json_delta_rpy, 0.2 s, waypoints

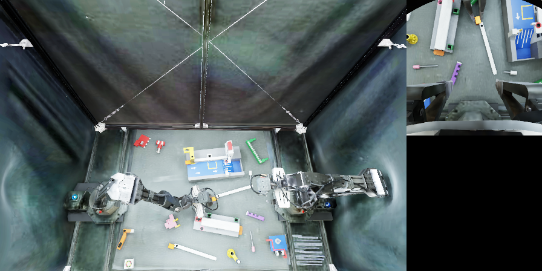R -1 -271 254, 2 29 -96, 100 0 2, 62. L 14 -57 11, 21 -83 -52, 97 25 0, 20. Camera -204 28 1219, 43 -3 -90, -1 -100 3

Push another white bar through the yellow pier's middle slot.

{"right": {"position": {"x": -0.2, "y": -0.6, "z": -0.7}, "rotation": {"roll": -0.2, "pitch": 0.1, "yaw": 0.0}}, "left": {"position": {"x": 0.0, "y": 0.0, "z": 20.0}, "rotation": {"roll": 0.0, "pitch": -0.1, "yaw": 0.1}, "grip": 0.00}}
